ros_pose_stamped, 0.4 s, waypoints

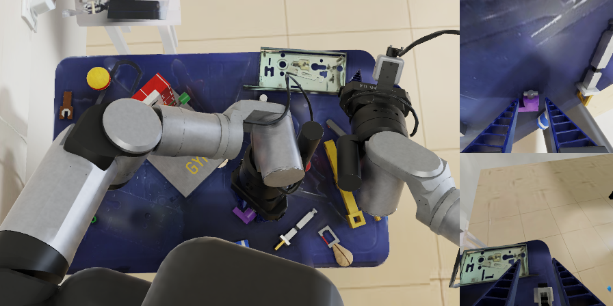R 540 -162 144, 80 10 -59, 12 -99 -1, 48. L 240 -17 21, -29 -1 -96, -44 -88 15, 40. Camera 138 -1 1166, 18 5 -98, 28 -96 0
right_pose: {position: {x: 0.5402, y: -0.1622, z: 0.1442}, orientation: {x: -0.889, y: -0.054, z: -0.453, w: 0.031}}
right_gripper: {position: 0.0477}
left_pose: {position: {x: 0.2400, y: -0.0174, z: 0.0212}, orientation: {x: 0.960, y: -0.238, z: -0.141, w: 0.041}}
left_gripper: {position: 0.0397}

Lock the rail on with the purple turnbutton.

right_pose: {position: {x: 0.5408, y: -0.1625, z: 0.1444}, orientation: {x: -0.889, y: -0.056, z: -0.453, w: 0.034}}
right_gripper: {position: 0.0476}
left_pose: {position: {x: 0.2381, y: -0.0179, z: 0.0172}, orientation: {x: 0.959, y: -0.238, z: -0.147, w: 0.038}}
left_gripper: {position: 0.0404}
